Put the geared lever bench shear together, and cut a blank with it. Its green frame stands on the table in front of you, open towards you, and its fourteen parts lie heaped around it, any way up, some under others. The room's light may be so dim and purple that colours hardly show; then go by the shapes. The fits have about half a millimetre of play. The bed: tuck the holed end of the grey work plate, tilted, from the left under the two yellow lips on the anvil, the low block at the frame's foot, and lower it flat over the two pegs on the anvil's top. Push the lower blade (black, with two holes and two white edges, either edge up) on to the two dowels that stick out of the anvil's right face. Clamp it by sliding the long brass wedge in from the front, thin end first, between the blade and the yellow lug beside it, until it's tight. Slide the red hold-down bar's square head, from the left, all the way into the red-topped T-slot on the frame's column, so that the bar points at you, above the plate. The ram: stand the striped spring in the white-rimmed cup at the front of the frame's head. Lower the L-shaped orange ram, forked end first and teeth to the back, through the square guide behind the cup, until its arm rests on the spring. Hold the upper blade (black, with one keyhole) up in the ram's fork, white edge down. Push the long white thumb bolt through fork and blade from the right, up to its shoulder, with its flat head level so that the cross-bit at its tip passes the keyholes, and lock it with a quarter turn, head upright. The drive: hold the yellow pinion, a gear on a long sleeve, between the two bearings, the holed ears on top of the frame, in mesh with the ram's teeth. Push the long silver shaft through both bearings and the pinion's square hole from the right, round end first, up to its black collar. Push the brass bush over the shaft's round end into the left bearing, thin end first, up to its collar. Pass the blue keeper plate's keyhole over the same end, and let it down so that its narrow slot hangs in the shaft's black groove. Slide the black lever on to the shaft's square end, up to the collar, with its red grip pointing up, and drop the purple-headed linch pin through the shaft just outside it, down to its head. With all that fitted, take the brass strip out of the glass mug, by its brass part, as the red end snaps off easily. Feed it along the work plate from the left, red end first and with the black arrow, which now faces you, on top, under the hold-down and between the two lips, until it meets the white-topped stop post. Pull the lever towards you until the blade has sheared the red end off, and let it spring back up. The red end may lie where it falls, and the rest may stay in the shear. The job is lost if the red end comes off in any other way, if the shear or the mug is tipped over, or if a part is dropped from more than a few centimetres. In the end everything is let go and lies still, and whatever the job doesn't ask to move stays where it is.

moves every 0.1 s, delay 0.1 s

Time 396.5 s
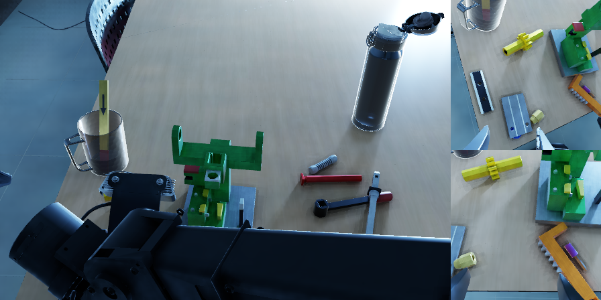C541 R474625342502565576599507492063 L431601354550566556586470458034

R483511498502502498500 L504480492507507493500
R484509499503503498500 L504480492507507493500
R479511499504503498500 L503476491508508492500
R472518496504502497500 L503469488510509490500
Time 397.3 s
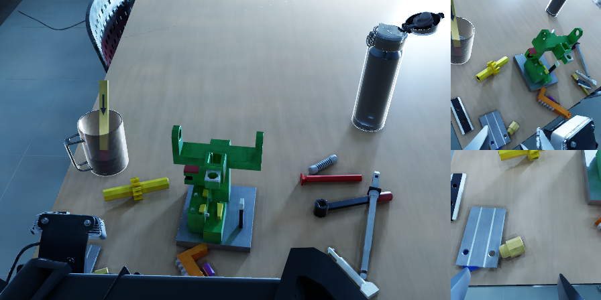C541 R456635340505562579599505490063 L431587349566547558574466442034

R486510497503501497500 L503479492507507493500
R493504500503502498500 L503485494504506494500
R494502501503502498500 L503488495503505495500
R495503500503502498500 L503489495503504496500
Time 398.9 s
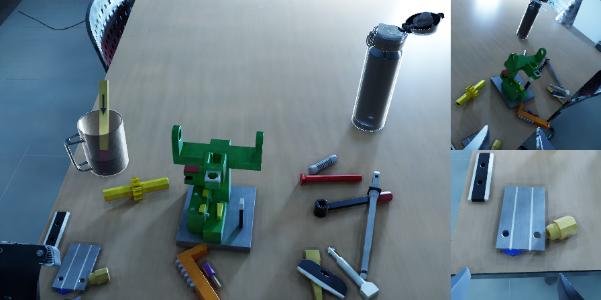C541 R445643338507559581599503489063 L432575344578530556563467430034

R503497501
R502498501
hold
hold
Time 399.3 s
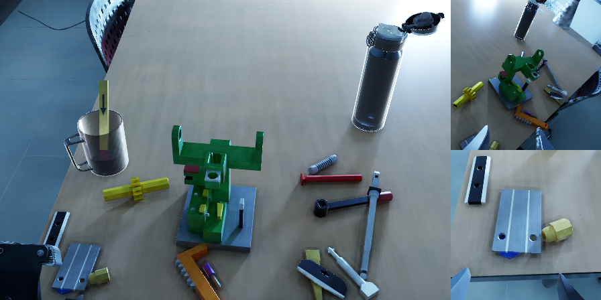C541 R445643338508558581599502489063 L432575344578529555562466429034

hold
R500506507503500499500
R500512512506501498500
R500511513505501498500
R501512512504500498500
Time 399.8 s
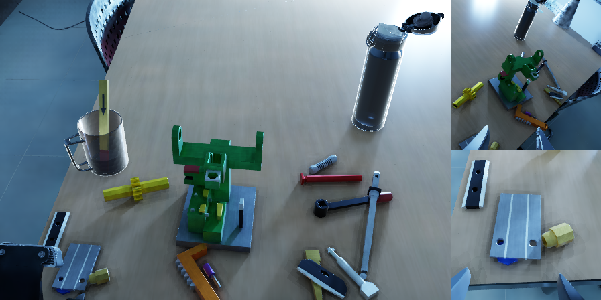C541 R445645340510554584599501488063 L432575344578529555562466429034

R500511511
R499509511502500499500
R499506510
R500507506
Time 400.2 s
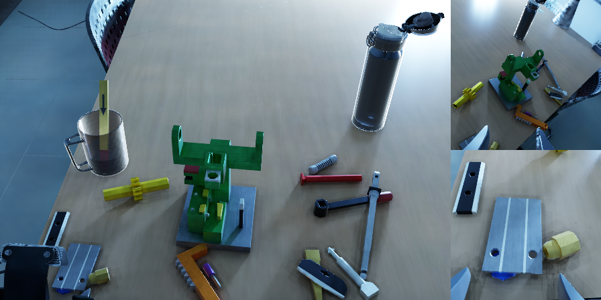C541 R446648344511551585599500488063 L432575344578529555562466429034

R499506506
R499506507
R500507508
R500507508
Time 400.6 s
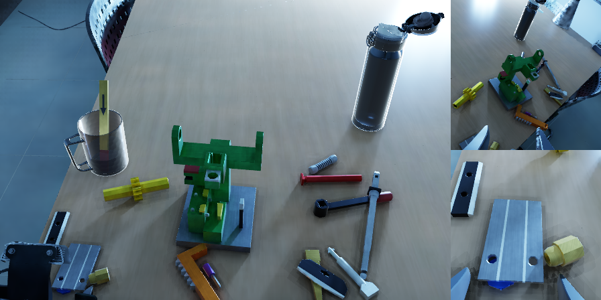C541 R446649346511551585599499487063 L432575344578529555562466429034

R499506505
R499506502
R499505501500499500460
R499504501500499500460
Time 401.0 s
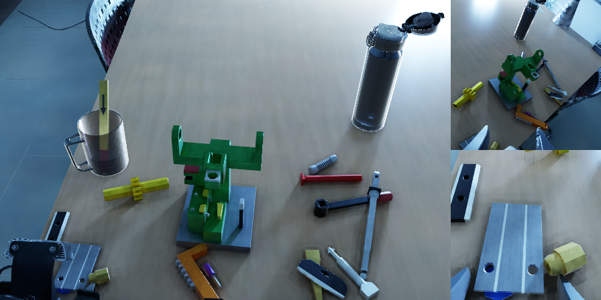C541 R446650347511551586599499487049 L432575344578529555562466429034

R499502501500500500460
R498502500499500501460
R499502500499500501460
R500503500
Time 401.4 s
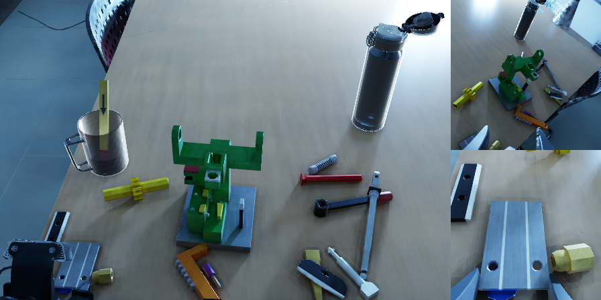C541 R446650348511550586599499488048 L432575344578529555562466429034

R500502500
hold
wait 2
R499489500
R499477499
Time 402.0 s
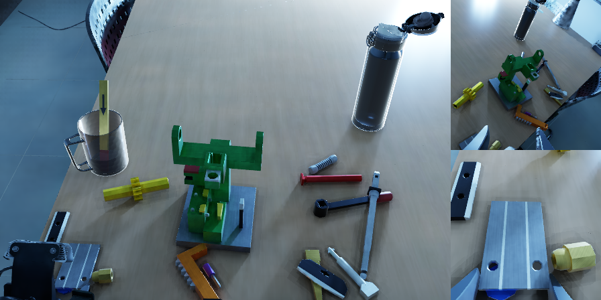C541 R446650348511551585599500488048 L432575344578529555562466429034

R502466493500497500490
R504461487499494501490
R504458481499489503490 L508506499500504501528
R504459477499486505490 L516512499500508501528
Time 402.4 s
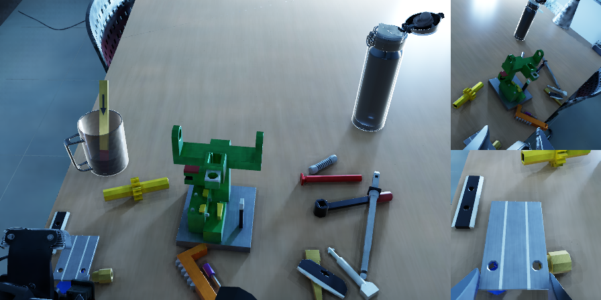C541 R448639344506553585600499493048 L433575344579529554562466429045

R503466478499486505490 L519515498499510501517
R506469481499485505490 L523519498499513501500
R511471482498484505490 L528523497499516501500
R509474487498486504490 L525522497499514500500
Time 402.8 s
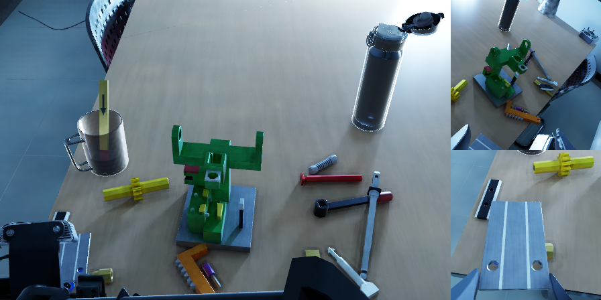C541 R453629336489556582599504511048 L442581344586531540549466420061

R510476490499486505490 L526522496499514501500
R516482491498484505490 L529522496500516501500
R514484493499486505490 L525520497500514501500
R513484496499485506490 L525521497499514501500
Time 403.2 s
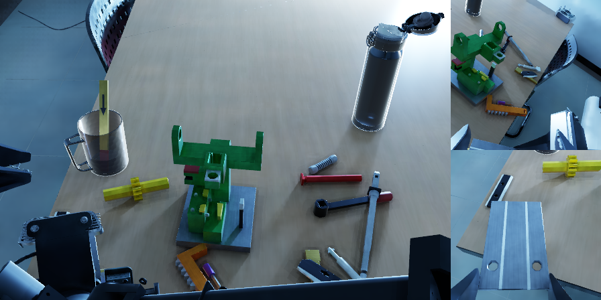C541 R459623333473557577596510527048 L452589343592532523534466413061

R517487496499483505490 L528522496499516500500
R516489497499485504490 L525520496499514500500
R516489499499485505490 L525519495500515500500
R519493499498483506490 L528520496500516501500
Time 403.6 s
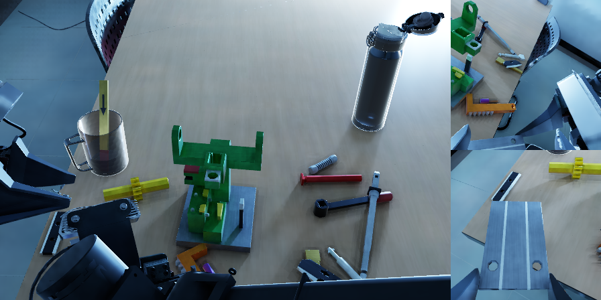C541 R466622332459559570590514541048 L460596342594533508520465409061

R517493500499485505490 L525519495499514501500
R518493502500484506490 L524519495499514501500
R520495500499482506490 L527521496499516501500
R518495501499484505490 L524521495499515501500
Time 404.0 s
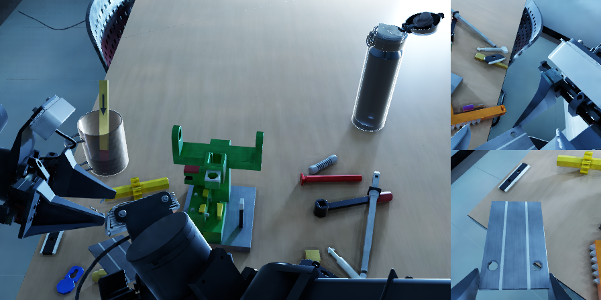C541 R475622332445559559581520555048 L470604342594533490502464407061

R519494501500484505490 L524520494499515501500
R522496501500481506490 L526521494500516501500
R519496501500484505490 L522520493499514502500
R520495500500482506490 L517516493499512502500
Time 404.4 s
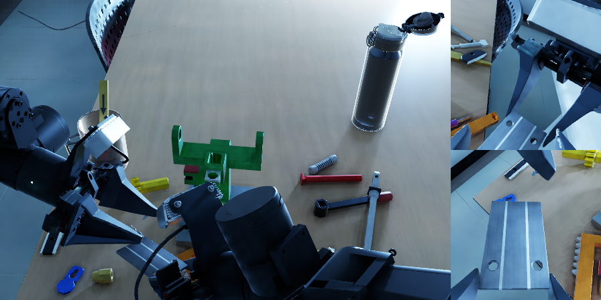C541 R487623335432558545569527568048 L482613341589533469482464409061

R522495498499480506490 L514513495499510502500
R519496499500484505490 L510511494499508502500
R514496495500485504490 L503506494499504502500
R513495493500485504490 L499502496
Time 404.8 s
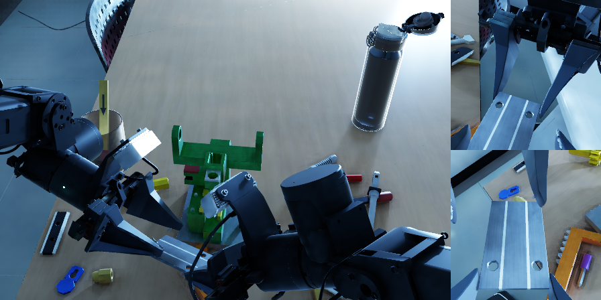C541 R494623335422555531554532578048 L486616340586533462474464410061

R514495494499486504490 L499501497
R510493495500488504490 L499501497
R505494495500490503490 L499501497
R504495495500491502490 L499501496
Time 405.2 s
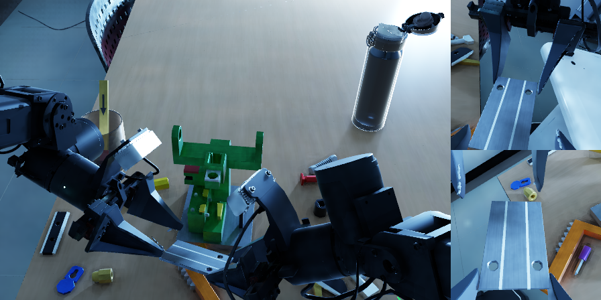C541 R500622335418553521545536582048 L486616340586533462474464410061

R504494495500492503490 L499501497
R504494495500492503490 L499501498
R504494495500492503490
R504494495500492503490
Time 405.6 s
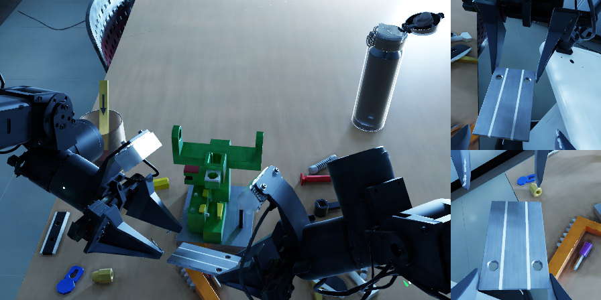C541 R502622334417553516540537584048 L486616340586534461474463411061

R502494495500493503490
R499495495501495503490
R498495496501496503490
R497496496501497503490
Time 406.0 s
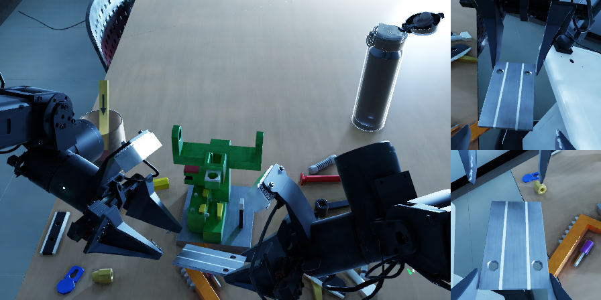C541 R504621334416552513536537586048 L486616340586534461474463411061

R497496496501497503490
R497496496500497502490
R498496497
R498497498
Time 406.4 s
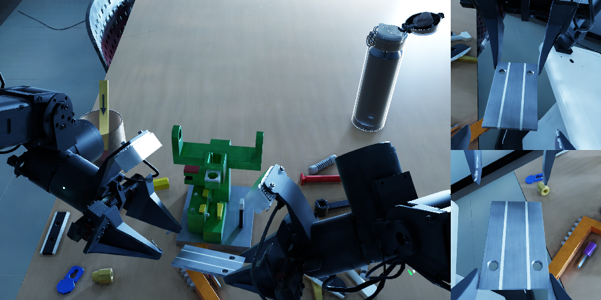C541 R503620333415551511534538586048 L486616339586534461474463411061

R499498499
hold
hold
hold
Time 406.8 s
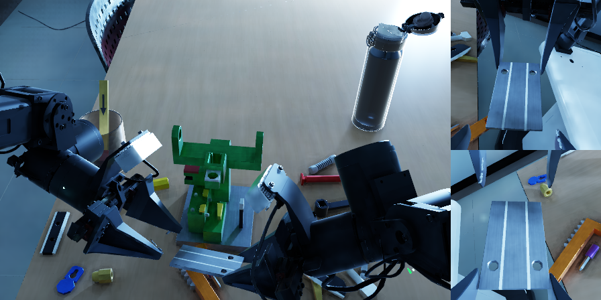C541 R503620333414551511533538587048 L486616339586534461474463411061

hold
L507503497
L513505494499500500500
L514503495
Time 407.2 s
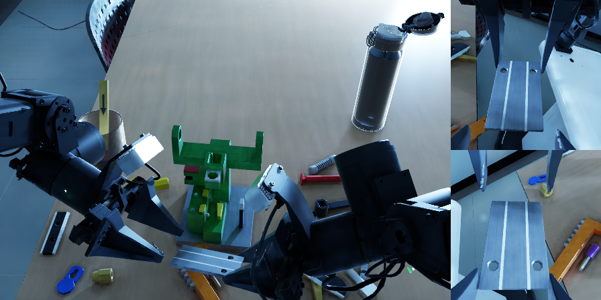C541 R503620333414551511533538587048 L488618338585534460473462411061

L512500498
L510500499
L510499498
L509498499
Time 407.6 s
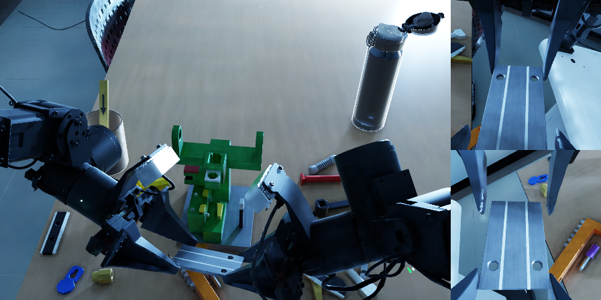C541 R503620333414551511533538587048 L491620336585535460474462412061

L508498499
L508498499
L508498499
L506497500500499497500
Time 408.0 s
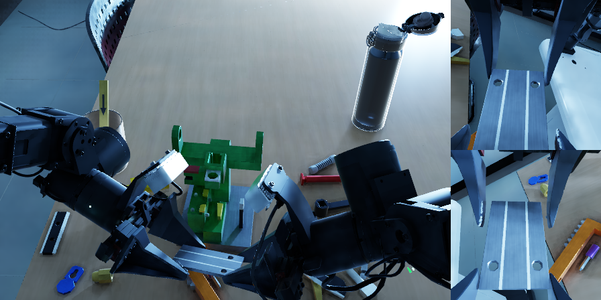C541 R503620333414551511533538587048 L494621335585535460474462411061

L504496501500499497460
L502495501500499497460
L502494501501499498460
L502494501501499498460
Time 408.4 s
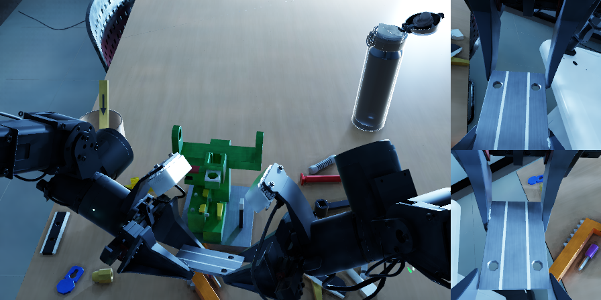C541 R503620333414551511533538587048 L494621335585535460475461411048

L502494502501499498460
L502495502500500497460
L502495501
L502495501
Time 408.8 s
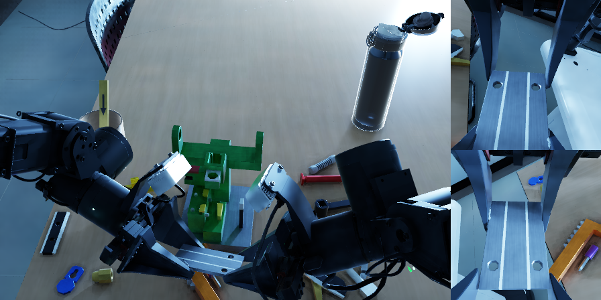C541 R503620333414550511533537587048 L494621335585535461475462411048

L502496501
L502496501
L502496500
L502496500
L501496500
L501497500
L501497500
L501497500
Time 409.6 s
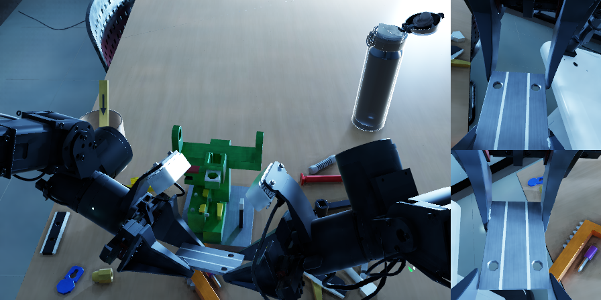C541 R503619333414550511533537587048 L494621335585534461475462411048

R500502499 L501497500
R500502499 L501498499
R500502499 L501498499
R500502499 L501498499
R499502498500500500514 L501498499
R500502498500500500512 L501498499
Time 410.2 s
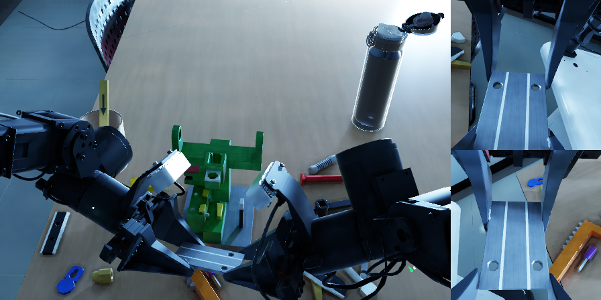C541 R503619334414550511533537587049 L494620335586534461475462411048

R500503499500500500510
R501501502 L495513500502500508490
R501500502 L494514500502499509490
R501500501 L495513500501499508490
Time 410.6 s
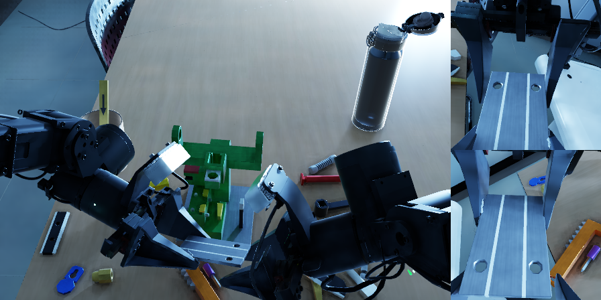C541 R503620333414550511533538586059 L496617335588527460472463412048

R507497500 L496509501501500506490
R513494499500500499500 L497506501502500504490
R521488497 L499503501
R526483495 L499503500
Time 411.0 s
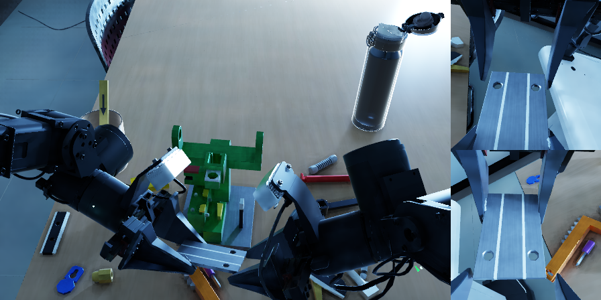C541 R507618333415551512534538586059 L495620335586533461474462411048

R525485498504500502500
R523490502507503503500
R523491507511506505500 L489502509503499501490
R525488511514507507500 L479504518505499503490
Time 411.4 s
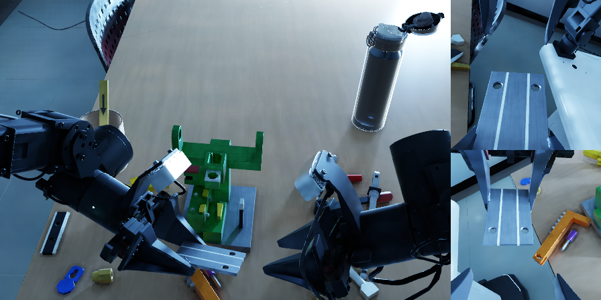C541 R517614334414547520538533587059 L494620336586534462475463411048

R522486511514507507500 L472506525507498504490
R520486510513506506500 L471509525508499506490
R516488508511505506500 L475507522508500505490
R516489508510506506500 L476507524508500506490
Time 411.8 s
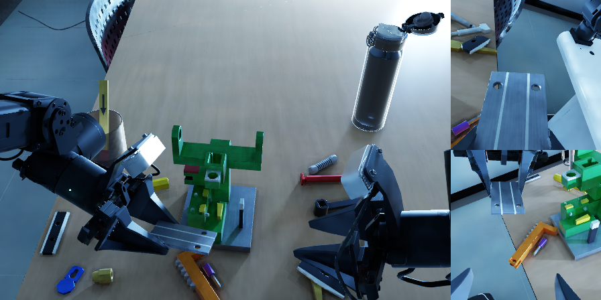C541 R526610338414536535544521587059 L483622347585543469480472406048

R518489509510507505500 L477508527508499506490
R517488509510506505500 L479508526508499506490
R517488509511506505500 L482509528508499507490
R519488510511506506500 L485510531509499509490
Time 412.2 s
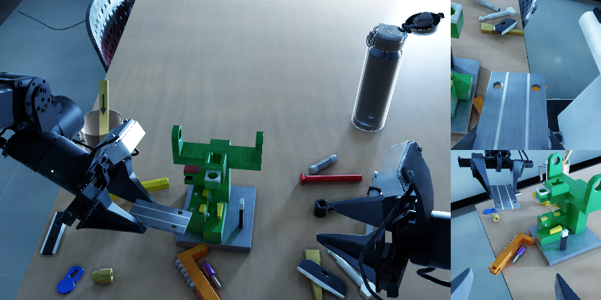C541 R532607341415528545550514585059 L476624356582551475483480404048

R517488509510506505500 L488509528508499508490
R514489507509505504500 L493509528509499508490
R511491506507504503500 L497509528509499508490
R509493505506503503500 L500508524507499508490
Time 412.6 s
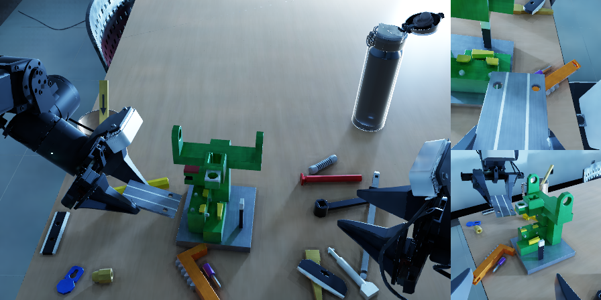C541 R538603344418516555556507583059 L472627369576563484486492401048

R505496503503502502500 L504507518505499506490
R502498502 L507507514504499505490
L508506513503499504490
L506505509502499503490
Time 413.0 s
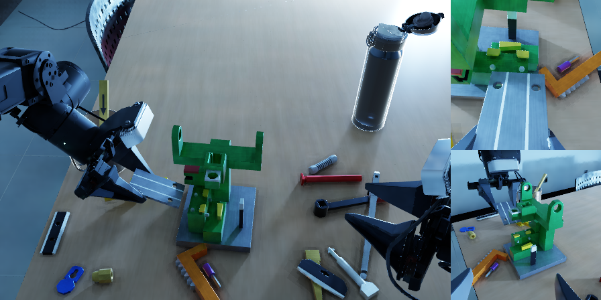C541 R540603345418513556557505582059 L474629375572568489487498401048

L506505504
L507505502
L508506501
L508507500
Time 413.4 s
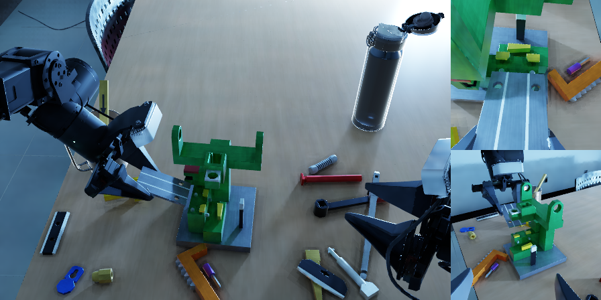C541 R540602345418513556557505582059 L476630376571569490488498401048

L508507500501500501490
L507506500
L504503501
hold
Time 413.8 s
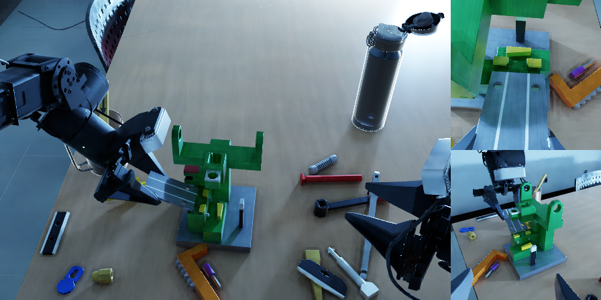C541 R540602345418513556557506582059 L478632376571570490488499401048

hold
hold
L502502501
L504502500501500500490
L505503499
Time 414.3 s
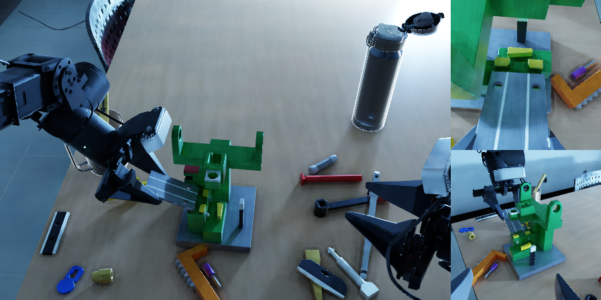C541 R540602345418513556557505582059 L479632376571570491488499401048

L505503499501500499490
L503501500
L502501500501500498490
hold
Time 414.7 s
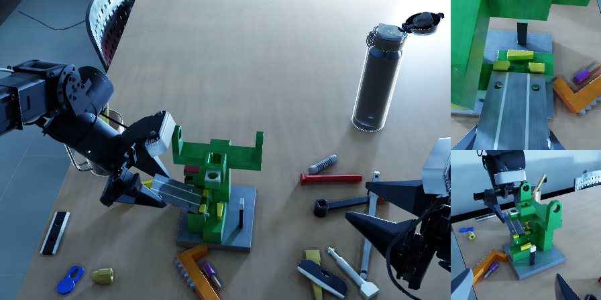C541 R540602345418513556557505582059 L480633376572569491488500401048

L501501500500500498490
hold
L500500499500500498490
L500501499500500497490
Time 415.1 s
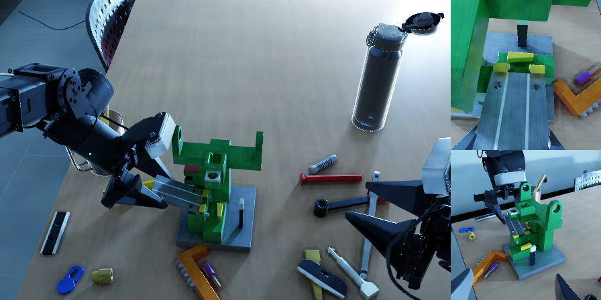C541 R540602345418513556557505582059 L481634376573567491488501401048

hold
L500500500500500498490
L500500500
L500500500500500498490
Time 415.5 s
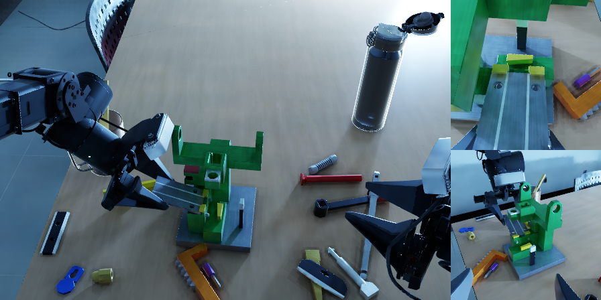C541 R540602345418513556557505582059 L481634376575565491488501401048

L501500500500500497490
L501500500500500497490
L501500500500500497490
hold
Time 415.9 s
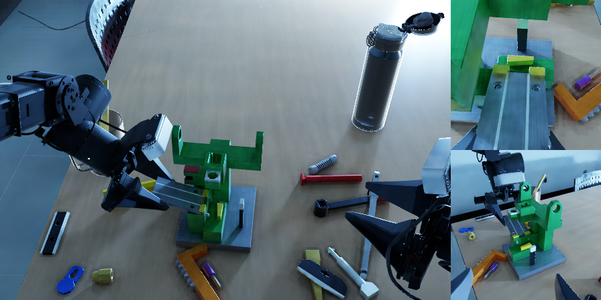C541 R540602345418513556557505582059 L481634376577563491488501401048

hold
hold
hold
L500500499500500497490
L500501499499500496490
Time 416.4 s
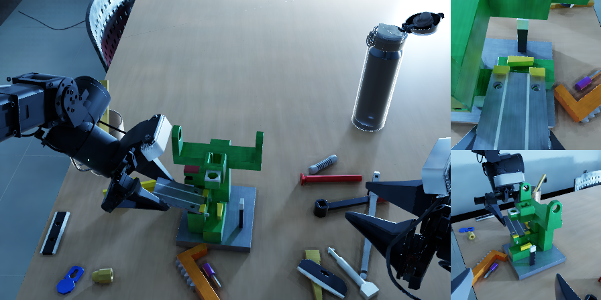C541 R540602345418513556557505582059 L481635376578562491488501401048

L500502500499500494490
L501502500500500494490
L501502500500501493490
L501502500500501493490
